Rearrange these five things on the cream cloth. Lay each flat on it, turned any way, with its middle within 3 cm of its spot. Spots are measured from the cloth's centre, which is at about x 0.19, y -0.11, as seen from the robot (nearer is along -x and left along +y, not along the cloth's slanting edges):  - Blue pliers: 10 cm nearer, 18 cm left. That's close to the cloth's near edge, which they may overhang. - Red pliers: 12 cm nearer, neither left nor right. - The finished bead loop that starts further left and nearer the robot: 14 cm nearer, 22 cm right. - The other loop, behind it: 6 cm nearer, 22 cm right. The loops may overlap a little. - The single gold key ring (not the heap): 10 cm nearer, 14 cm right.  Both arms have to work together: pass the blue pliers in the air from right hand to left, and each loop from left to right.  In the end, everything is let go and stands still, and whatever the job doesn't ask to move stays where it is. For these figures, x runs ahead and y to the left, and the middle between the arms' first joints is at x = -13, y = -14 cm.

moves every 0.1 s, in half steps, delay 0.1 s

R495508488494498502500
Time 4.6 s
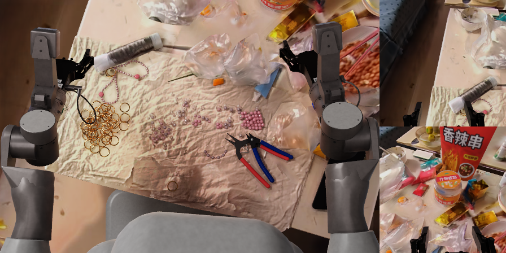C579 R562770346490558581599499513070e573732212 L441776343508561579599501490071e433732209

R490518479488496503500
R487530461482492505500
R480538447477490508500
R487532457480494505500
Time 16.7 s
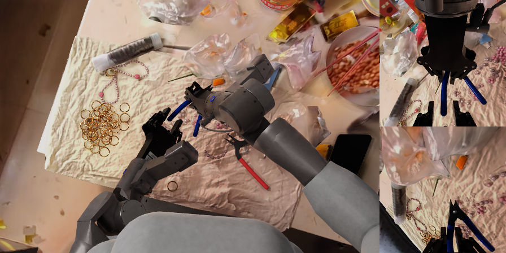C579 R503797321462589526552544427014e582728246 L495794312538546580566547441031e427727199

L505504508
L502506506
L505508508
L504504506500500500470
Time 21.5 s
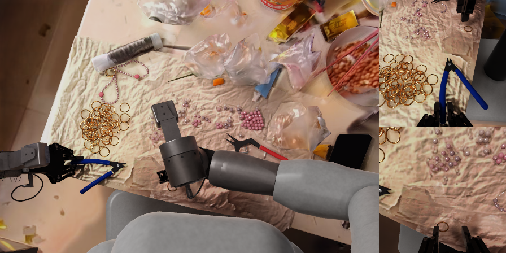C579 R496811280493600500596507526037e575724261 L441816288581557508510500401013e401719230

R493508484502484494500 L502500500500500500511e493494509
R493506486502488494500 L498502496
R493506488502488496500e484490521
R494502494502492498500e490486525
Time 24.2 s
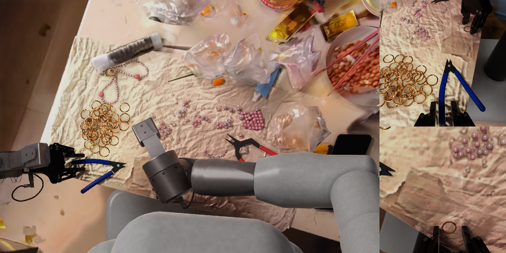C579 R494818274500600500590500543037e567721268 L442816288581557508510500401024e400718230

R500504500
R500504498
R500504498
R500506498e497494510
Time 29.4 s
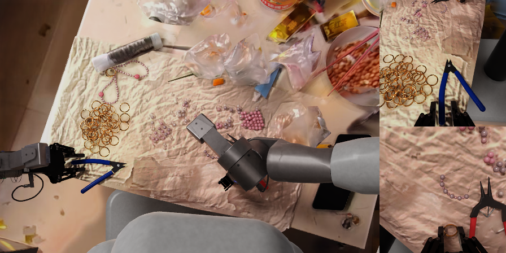C579 R529817280500600500576500565022e595707272 L442816288581557508510500401024e400718230

R498514498
R498510496500498500514
R498504496500498498513
R496502496500498500509
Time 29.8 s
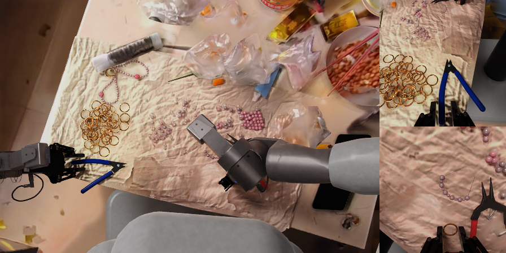C579 R529818280501600501575499566033e594708272 L442816288581557508510500401024e400718230

R496502496
hold
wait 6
R500488500
R500478500
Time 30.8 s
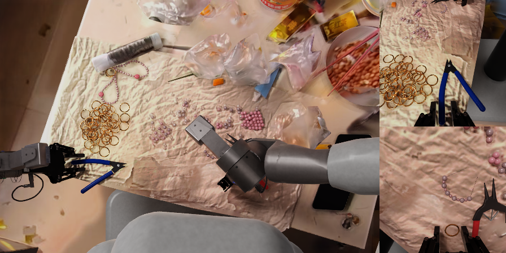C579 R528818280500600500575500566034e594708272 L442816288581557508510500401024e400718230

R509470509
R519466519
R524476524500500500494
R524490524500500500494
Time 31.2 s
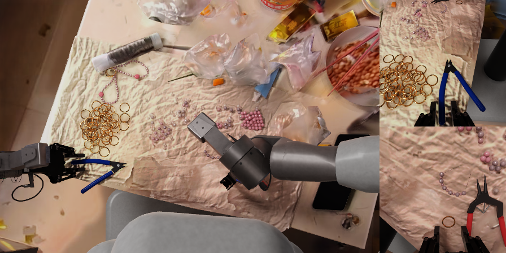C579 R530813281500600499574500567033e597705272 L442816288581557508510500401024e400718230

R522498520502502498493
R519498517
R515498515
R511498511
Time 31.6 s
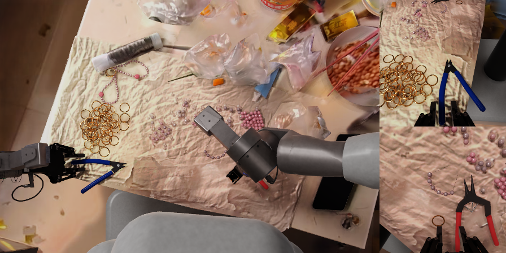C579 R533812284501600500575500566026e599703273 L442816288581557508510500401024e400718230

R513500511
R513500511
R517500513
R513500509
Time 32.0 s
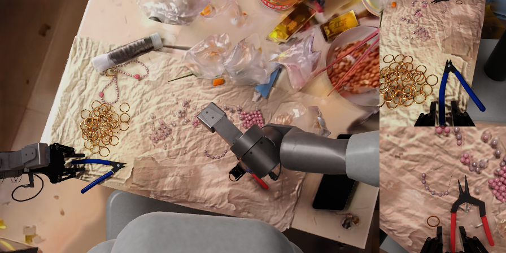C579 R535812285500600500575500566026e600702273 L442816288581557508510500401024e400718230

R508500505
R504500504
R504500504
R504500504
hold
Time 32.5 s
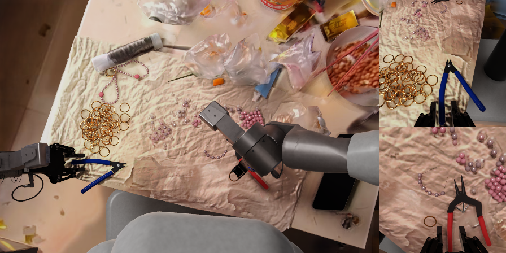C579 R536812286501600500575499566026e600702273 L442816288581557508510500401024e400718230

hold
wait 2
R500504500
R498510498
R496518498
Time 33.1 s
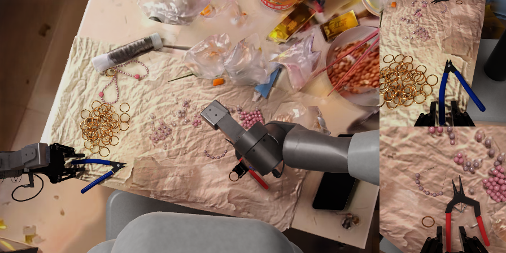C579 R536813287501600500575499566026e600702273 L442816288581557508510500401024e400718230

R492524497498502502500
R494524496
R496520496
R496514496
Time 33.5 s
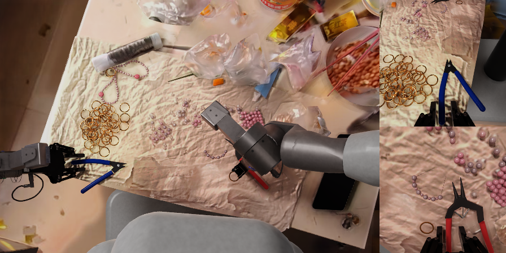C579 R536817287501600500576500565026e599703273 L442816288581557508510500401024e400718230

R494508498
R494506498500500500488
R494508498500500500488
R494506498500500502479
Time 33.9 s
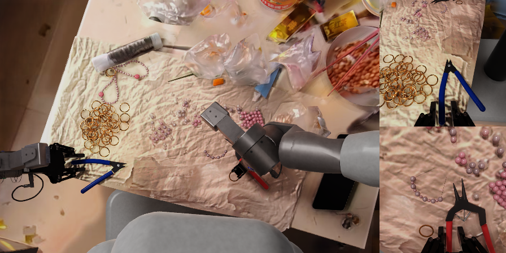C579 R536819287501600500576499565016e598704273 L442816288581557508510500401024e400718230

R494502498500500502485
R498500498500500500494
R498500498500500500494
R498500496500500500494
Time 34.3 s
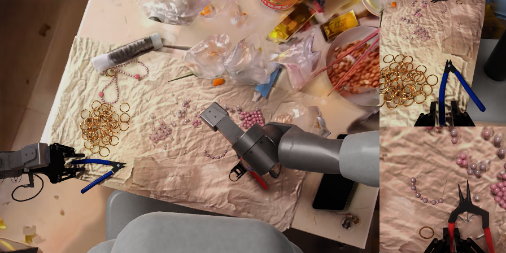C579 R536819287501600500576500565007e597704273 L442816288581557508510500401024e400718230

R500496494
R501492492
R505478492
R507464491
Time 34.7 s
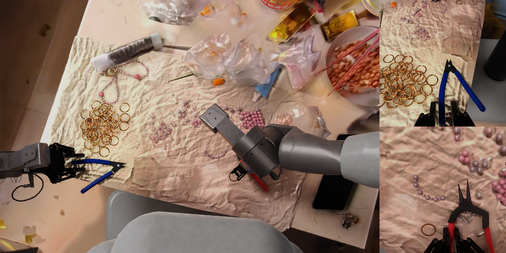C579 R536818285501600499576500565007e599704272 L442816288581557508510500401024e400718230

R504462496
R502466498
R500480500e511498491
R500494502e505504492
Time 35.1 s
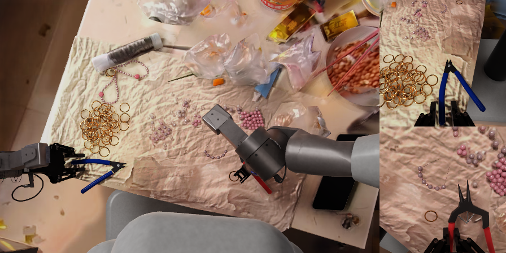C579 R537812284501600500576500566007e602702272 L442816288581557508510500401024e400718230

hold
hold
hold
hold
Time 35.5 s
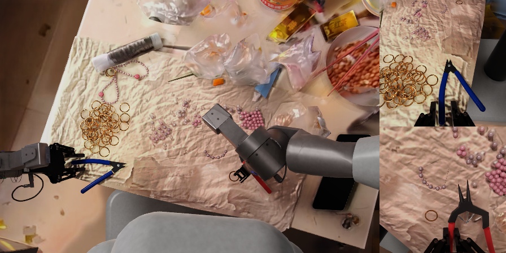C579 R537811284501600500576500565007e601703271 L442816288581557508510500401024e399717230

R486500495500496500494 L496490500
R469500490500492500494 L492480499
R445502484500484502494 L490476499498498500500
R430502477500480500494 L492474501496494500500
R434502479500482500494 L494476502496492500500
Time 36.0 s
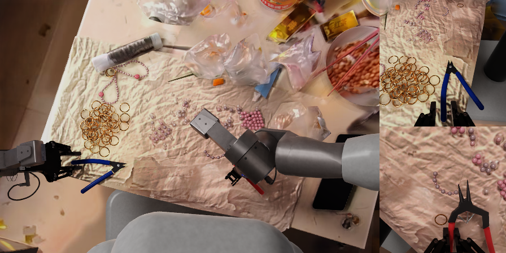C579 R530811282501600500571499571007e597704272 L440812289581558509512499401024e397716228

R432502477498482502494 L503484508494486500533
R432504479500480500494 L511492513492480503533
R426502477500478500494 L515494513492478501521
R424502476500478500494 L517494511492478501500
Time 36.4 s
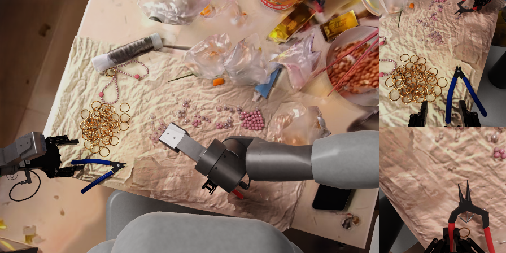C579 R517812278501600500560499580007e587709275 L441809292579559517524495403055e394713224

R426502477500480502494 L515498513490478501500
R426502475500480502494 L517496515490478501500
R428506477500480500494 L520496521488472501500
R424510476500478500494 L522496522488468501500
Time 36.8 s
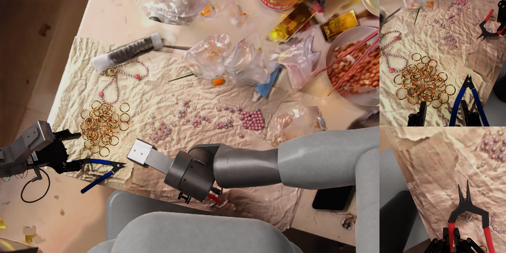C579 R503813274501600500548499588007e574712277 L443809296574561526541489410057e393712219

R449506484500486500494 L517496511492480501500
R471512490500492500494e463494509 L521496512492478501500
R484524495e468494506 L522498524488468501500
R488522499 L530494524486466501500
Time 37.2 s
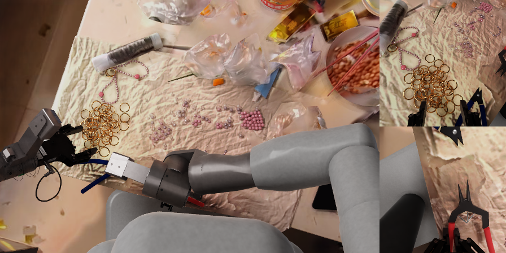C579 R494815271501600500540500592007e564713278 L446809301567565536559484421057e394711215

R494518500 L528494526486464501500
R496512498 L530492528488464499500
R496508498 L530494528488464501500
R494502498500498502517 L530494528486464501500
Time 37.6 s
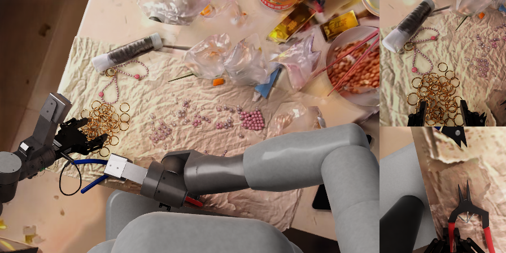C579 R493819271501600500540499592007e561713278 L451808308552571547580478445057e399715211

R496500498500498502517 L530492528486464499500
R496498498500500500513 L530492530488464499500
L530492530488464501500
L528494530488464499500
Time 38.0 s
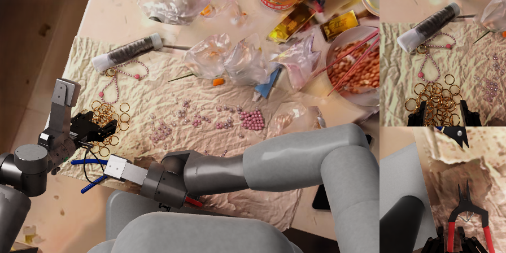C579 R493819271501600500539499592022e561713278 L455808313537578551592475471057e410722209

L529492536488464499500
L525496534488464501500
L529496536490464499500
L527500534488462499500
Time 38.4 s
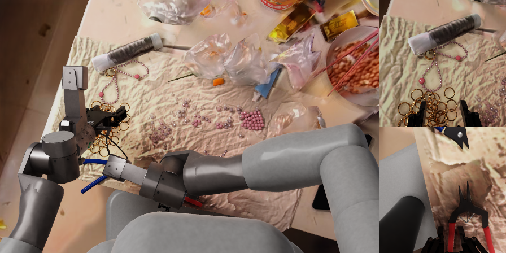C579 R493819271501600500539499592022e561713278 L459808320522583552597475499057e426730211

L525502534486462499500
L527502534486462499500
L525502534488462499500
L526502532488464499500e566504553
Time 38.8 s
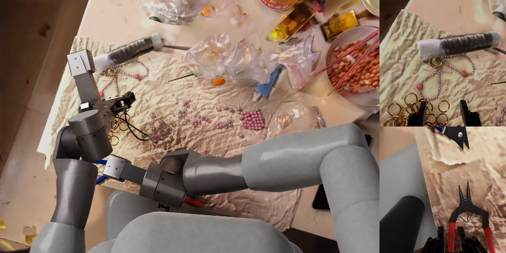C579 R493819271501600500539499592022e561713278 L462809325508588547594478525057e444734217

L526502532488464501500e553500560
Re496492506 L525502534488464503500
Re496492506 L531502534486464499500
R500500504 L527502534486464499500e524488580
